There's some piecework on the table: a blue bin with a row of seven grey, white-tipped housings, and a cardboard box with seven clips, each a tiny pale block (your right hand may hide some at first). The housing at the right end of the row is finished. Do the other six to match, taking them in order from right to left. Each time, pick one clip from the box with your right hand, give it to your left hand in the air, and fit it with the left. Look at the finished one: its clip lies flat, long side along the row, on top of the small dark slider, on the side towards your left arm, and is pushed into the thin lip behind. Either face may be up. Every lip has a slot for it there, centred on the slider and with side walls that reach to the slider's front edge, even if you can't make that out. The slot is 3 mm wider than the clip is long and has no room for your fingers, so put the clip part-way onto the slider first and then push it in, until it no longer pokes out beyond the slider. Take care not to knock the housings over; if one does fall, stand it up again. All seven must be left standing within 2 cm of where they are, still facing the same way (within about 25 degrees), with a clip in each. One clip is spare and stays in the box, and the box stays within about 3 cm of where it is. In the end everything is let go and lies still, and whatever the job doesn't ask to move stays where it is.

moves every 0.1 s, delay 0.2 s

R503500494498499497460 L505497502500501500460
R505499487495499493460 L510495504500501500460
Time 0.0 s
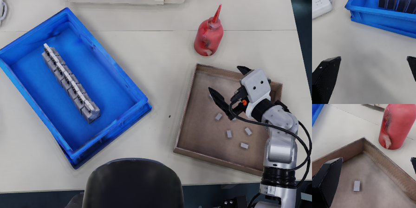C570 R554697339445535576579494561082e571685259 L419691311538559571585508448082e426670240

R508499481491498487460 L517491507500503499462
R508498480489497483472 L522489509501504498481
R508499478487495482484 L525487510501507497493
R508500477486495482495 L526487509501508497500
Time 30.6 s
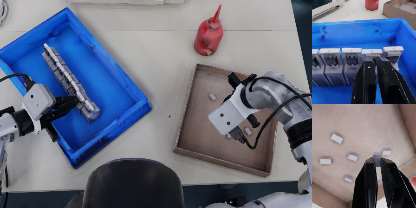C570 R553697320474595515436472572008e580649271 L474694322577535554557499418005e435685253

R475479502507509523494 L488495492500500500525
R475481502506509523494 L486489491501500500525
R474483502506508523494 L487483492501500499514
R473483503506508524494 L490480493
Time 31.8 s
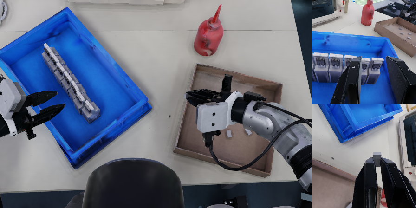C570 R530682321423547544500432573008e583647262 L468680317583525551555479419029e432681251

R475487500501503525494 L517487498488500479500
R475487500501502525494 L518490498488500480500
R476486500501502525494 L520493498488500480500
R478487500501502524494 L520495498488500481500
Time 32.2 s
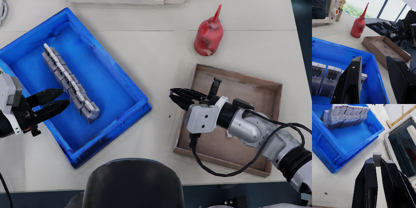C570 R521679321415523548522433571008e582652265 L473675317586510549548456424029e434684254

R478487501502501524494 L521495499488501481500
R478488501502500523494 L521495500489501481500
R479488501502500523494 L521494500489501480500
R479488501502499523494 L521495501488501480500
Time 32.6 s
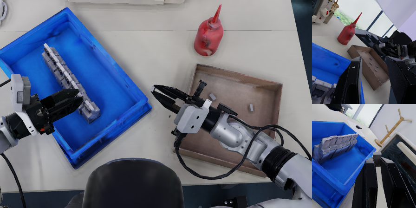C570 R512675322413497549542443570008e580661269 L480673317587497549536436432029e441690256

R479488502502498522494 L521494502490502482500
R480488503503498522494e476535508 L521494504491502485500
R489491502502499514494e484524503 L515497502494502491500
R491491504502499509494 L513496502496502494500
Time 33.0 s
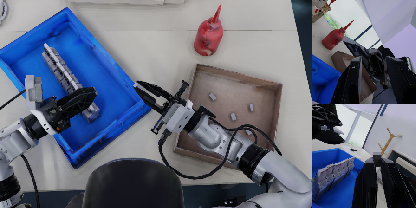C570 R503671322417472548555455571008e574672273 L487671319584483552521422441029e449694257

R491490505502499505494 L512496504497502496500
R488490505502499506494 L513494505498502495500
R493493502501499504494 L509496502498502496500
R495494502 L508496502499502497500
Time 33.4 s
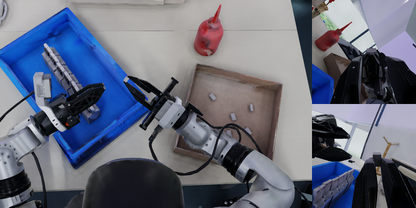C570 R499669324420462546559461571008e569678275 L490670321583480552515418445029e453695259

R495493502 L508496503
R492493503 L509495504
R492494503 L509496505
R495495502 L509497504
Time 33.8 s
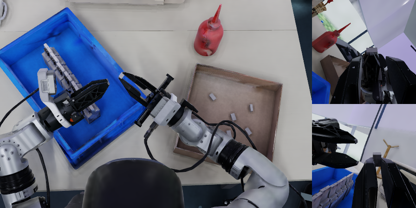C570 R497668325420461546559461570008e567679276 L492669322583479552514417445029e455695261

R498496500 L508497504
R500497500 L506498502
R500496499 L505499501
R500496499 L504500499
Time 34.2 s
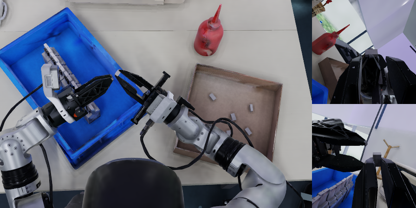C570 R495668326420461546559461570008e566679277 L494667324583478552513417445029e456695263

R500496499 L504499498
R499496499 L504499498
R500497499 L504499498
R500498499 L504499499
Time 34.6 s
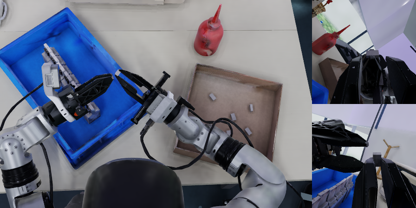C570 R495667326420461546560462571008e566679277 L494668324583479552513417446029e456695264

L502499499
hold
hold
hold
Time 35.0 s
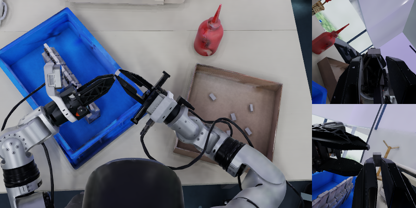C570 R495667326420460546560462571008e566679278 L495668324583479552512417446029e456695264

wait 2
L501499500
L502498501
L503498502
L503498502
L502499502
L502500502
